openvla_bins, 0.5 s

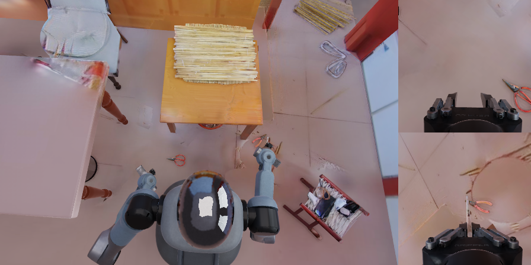R 431 89 1376, 30 -15 94, -56 77 30, 8. L -339 270 1428, -20 1 98, 82 -54 18, 45. Camera 1706, 0 -29 -96

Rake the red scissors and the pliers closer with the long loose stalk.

129 130 136 129 128 128 0 128 128 128 128 128 128 107
